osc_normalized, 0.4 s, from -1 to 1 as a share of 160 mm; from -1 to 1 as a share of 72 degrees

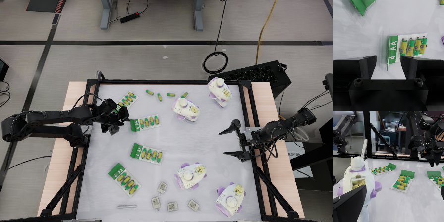R -51 -234 196, -14 98 -10, 99 15 1, 80. L 98 231 62, 16 -56 -81, 26 -77 58, 41. Camera -287 16 1031, 42 0 -91, 1 -100 1

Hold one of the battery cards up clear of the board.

[0.000, 0.000, 0.000, 0.000, 0.000, 0.000, -1.00, 0.012, -0.012, -0.030, 0.013, -0.003, -0.027, -0.01]
